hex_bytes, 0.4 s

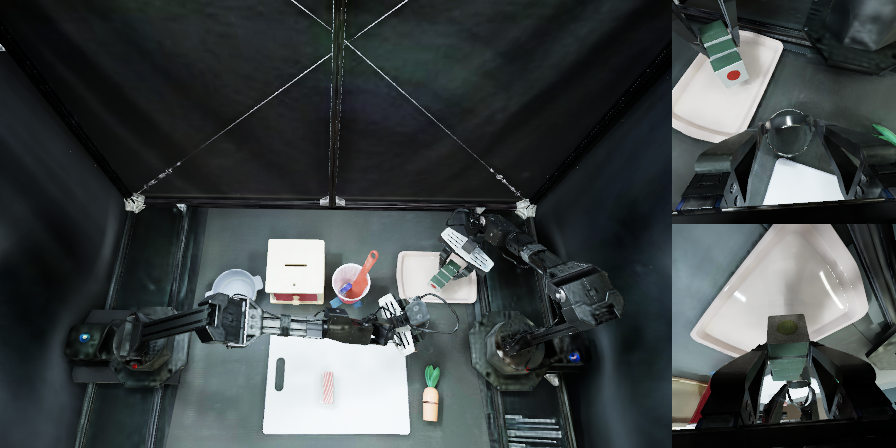R 336 1186 400, -24 94 -25, 72 0 -69, 36. L 243 1182 265, 72 63 27, 34 1 -94, 54. Camera 1244, 2 91 42, 100 -2 0

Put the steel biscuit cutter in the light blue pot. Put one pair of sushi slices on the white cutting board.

4359716BD800800800FFF77488F34F6D37FE8EA500
